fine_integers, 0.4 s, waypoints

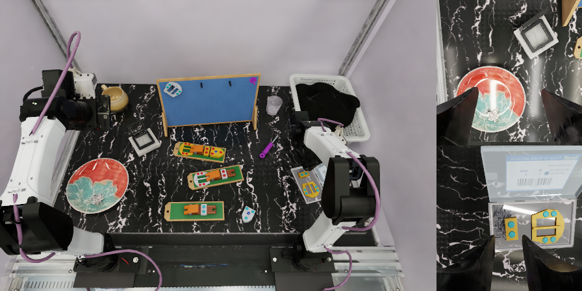R 314 -374 78, 10 -60 -79, -97 -24 6, 31. L 356 340 251, 62 1 -78, 1 -100 0, 77. Camera -124 -21 889, 54 -2 -84, 0 -100 2
31387,-37429,7794,20833,-15867,6466,3094,35590,34012,25065,-29625,-226,-10380,7741

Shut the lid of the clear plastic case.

31984,-49828,11931,23535,-18108,3359,0,35596,34013,25082,-29617,-226,-10398,7758
